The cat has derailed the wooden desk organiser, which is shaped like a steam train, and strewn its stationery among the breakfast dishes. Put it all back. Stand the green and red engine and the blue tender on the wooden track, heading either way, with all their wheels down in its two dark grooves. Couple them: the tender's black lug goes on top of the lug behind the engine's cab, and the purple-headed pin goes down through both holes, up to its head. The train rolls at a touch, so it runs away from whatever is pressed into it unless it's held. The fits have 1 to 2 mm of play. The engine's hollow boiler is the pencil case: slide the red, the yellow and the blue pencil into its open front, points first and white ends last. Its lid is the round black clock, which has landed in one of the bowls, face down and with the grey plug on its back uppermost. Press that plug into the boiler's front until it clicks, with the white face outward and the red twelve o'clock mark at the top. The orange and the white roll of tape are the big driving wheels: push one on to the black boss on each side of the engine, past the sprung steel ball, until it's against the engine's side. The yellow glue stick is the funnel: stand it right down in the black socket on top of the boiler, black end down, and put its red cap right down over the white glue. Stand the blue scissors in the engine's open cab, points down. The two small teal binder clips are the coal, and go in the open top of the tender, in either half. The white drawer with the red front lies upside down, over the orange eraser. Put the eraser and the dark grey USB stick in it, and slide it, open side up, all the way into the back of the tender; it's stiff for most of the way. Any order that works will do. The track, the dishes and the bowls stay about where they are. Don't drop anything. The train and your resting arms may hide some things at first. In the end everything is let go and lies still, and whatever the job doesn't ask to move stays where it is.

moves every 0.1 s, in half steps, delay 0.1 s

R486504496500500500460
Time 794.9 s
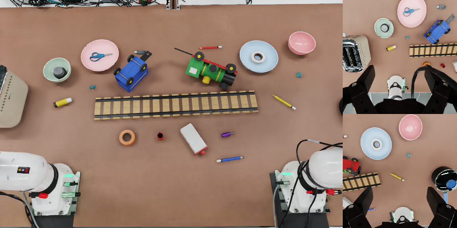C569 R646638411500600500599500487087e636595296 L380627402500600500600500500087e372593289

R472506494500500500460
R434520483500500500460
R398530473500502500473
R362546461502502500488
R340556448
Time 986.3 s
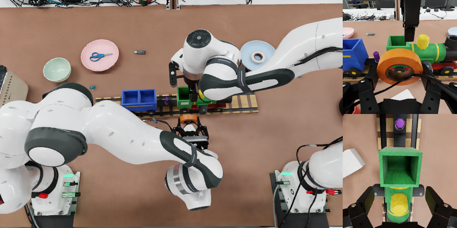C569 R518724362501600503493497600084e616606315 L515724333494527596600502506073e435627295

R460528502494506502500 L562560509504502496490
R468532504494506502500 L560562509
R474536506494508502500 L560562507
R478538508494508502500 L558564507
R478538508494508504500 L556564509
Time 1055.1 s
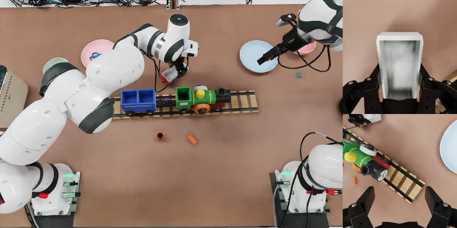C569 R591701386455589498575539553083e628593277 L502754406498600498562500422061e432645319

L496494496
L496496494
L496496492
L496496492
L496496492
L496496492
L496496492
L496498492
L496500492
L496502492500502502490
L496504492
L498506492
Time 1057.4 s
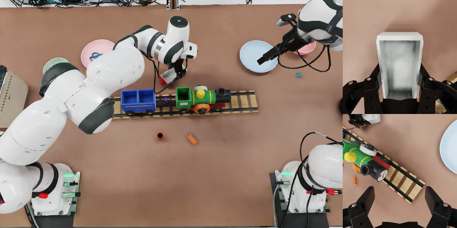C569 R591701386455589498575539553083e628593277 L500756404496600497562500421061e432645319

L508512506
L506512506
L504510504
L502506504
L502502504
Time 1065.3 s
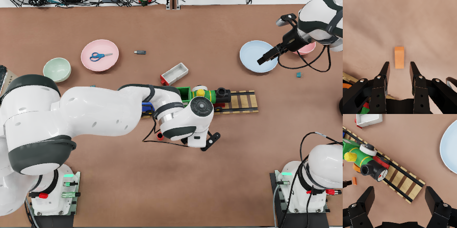C569 R591701386455589499575539553083e628593277 L521749318500600500425500434039e426615290

L500540498
L500542498
L500542500
L500532500
L502522502
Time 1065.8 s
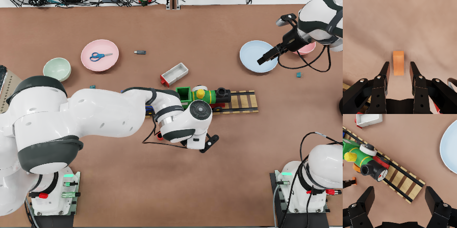C569 R591701386455589499575539553083e628593277 L520756318500600500425500434039e428618291

L502516502
L502512502
L500510500
L500510500
L500506500
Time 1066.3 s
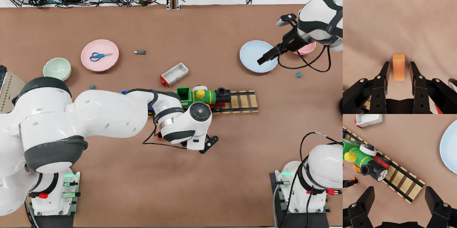C569 R591701386455589499575539553083e628593277 L521759318500600500425500434039e430620292

hold
hold
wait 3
L500502500502496500461
L500502500502496500461
L498504500500498500463
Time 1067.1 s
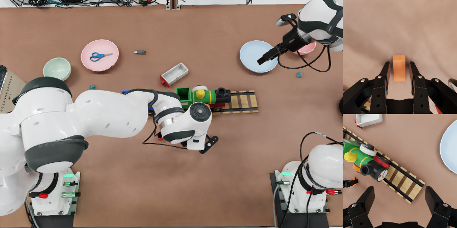C569 R591701386455589499575539553083e628593277 L521759318500600500425500434029e430620292

L496506500500498502479
L496506500500500502481
L496506500500500502481
L496506500500500502481
L496506500
L496506500
L496506500
L496506500
L496506500
L496506500
L496506500
L496506500
L496506500
L496506500
L496506500
L496506500
L496506500
L496506500
L496506500
L496506500
L496506500
L496490500
L496476500
L496446502500496502490
L494416506500494502490
L490372520500482502490
L482334534500470500490
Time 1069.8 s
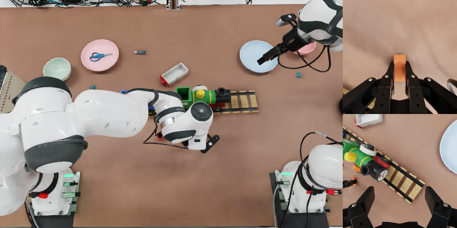C569 R591701386455589499575539553083e628593277 L521757318500600500427500432020e429619292

L471320556500458500490
L459322572500452500490
L453348580498450500490
L453374582496452500490
L457402576494454500490
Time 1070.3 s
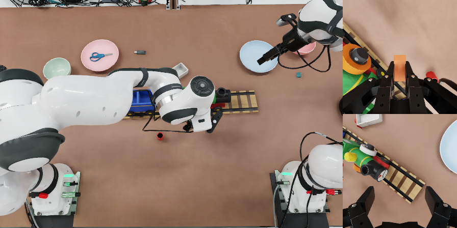C569 R591701386455589499575539553083e628593277 L518733332499600502448501415020e420611292

L461420570494456498490
L467432564492458498490
L469438560492460498490
L473442554492462498490
L475446552492464496490
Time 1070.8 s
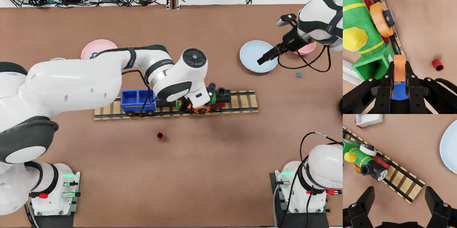C569 R591701386455589499575539553083e628593277 L512725348497600503470502405020e416609295

L480452548492466496490
L482458546492468496490
L484462546492470496490
L488468548492470496490
L490472548492470496490
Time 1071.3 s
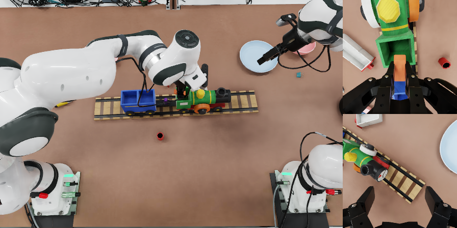C569 R591701386455589499575539553083e628593277 L505721362497600502493502400020e415609298

L490478550492470496490
L492482550492468496490
L491484552492468496490
L493486552492468496490
L493486552492470496490
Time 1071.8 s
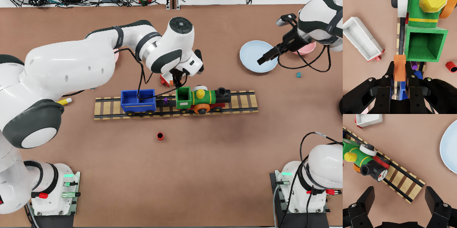C569 R591701386455589499575539553083e628593277 L501722374496600502512502401020e416611302

L496490550494470496490
L496492550494470496490
L496496548494468494490
L496500548492468494490
L493514554492462494490
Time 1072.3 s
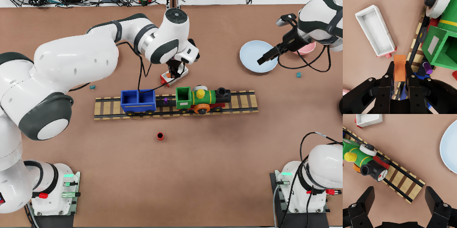C569 R591701386455589499575539553083e628593277 L497725386496600502531503405020e418616307

L493526562494458494490
L495540558494458496490
L502550550496458496490
L510552534496466494490
L518548524498474492490
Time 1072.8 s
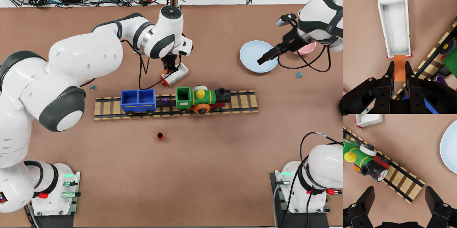C569 R591701386455589499575539553083e628593277 L492736397494600499554503416020e421623313

L522540512498484492490
L522530506498490492490
L520518504498494490490
L520510502498496490490
L520494502496496490490
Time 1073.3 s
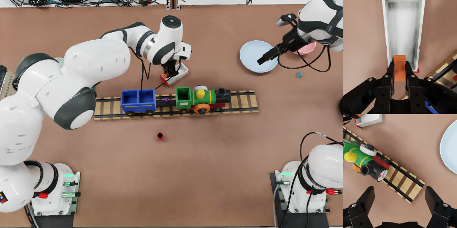C569 R591701386455589499575539553083e628593277 L491749399493600499561503421020e425630317

L520482500496498490490
L522474500496498490490
L522472500498498490490
L522472498496498490490
L522472498496498490490
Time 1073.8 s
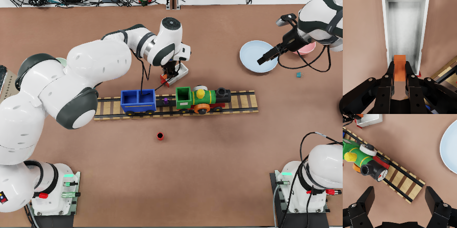C569 R591701386455589499575539553083e628593277 L491750399494600499562503421020e425631317

L516474498498500492490
L508480496
L500486494
L496490494
L494492494
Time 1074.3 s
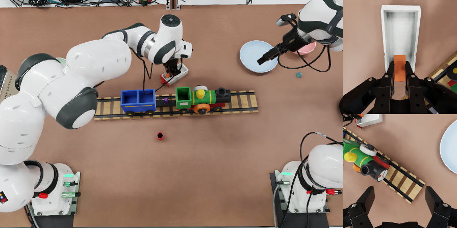C569 R591701386455589499575539553083e628593277 L495748400498600499563500422020e425631317

L492494494
L492496492
L492500492
L492500492
L496500494
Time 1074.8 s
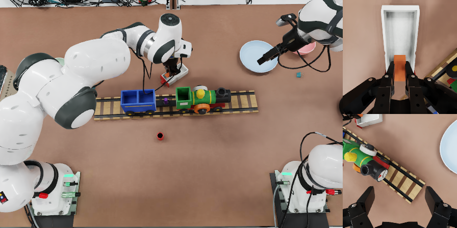C569 R591701386455589499575539553083e628593277 L494747400498600498562500421020e424630317

L498500496
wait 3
L504502500
L504504502
L506506504
L508508506
L510510510
L512514512
L512524512
L512534514500500500490
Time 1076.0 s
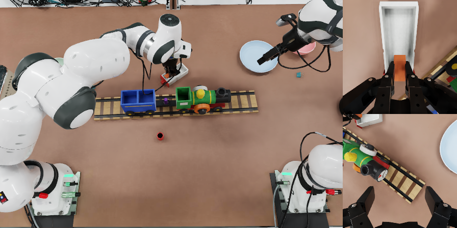C569 R591701386455589499575539553083e628593277 L494747399498600498562499421020e424630317

L512542514
L512550516
L512546518
L516542522
L518532524
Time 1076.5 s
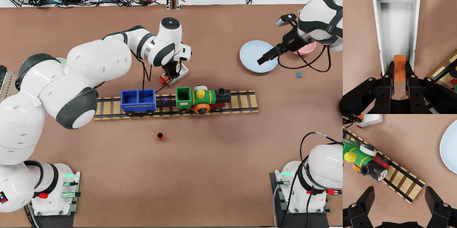C569 R591701386455589499575539553083e628593277 L493751397497600496562499421020e425631318

L518530524
L518530524
L518530524
L516530524
L516530524
L516530522
L512528518
L508516510
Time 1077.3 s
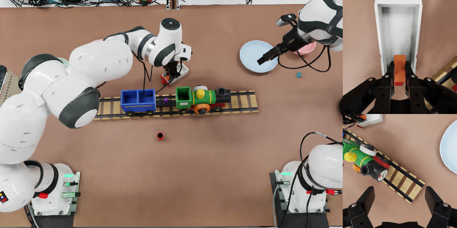C569 R591701386455589499575539553083e628593277 L494754399498600497562499422020e426634319

L506498504
L504484500
L498482496
L494486492
L490490490
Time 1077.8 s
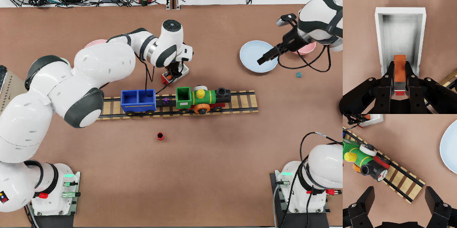C569 R591701386455589499575539553083e628593277 L496756402499600499562500421020e427637320

L490490490
L490490490
L492490490
L492494492
L492498494
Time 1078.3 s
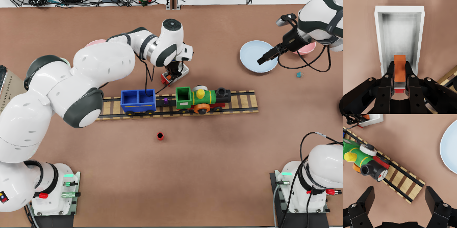C569 R591701386455589499575539553083e628593277 L496755401498600498562499421020e427636320

L494500494
L496502496
hold
hold
L504500502
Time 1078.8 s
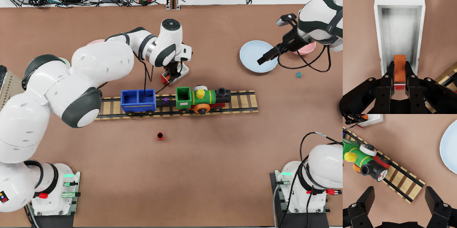C569 R591701386455589499575539553083e628593277 L495755400498600497562499422020e426635320

L504500502
L504500504
L504500504
L502500504
L502500504
L500502504
L500502504
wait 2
L500502502500500500514
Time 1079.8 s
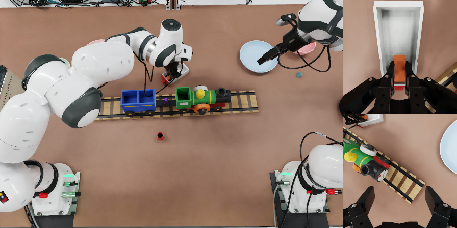C569 R591701386455589499575539553083e628593277 L495755400498600497562499421020e426635319

L500502502500500500505
L500502502500500500505
hold
hold
hold
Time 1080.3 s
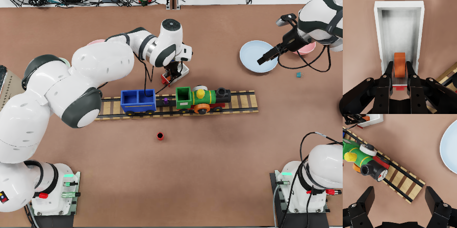C569 R591701386455589499575539553083e628593277 L495755400498600498562499421024e426635319

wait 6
L500488502
L500472502
L494456510500504500500
L486438516500508500500
L458438538498520500500
L429446557498532502500
L401460581498542502514
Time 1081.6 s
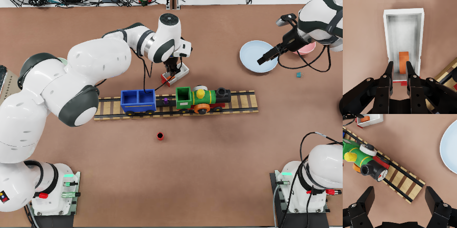C569 R591701386455589499575539553083e628593277 L494749404500600499557499418024e424633320

L385472595500550502514
L381484599498554502513
L385490597498556502500
L393496595498556502500
L399506595500556502500
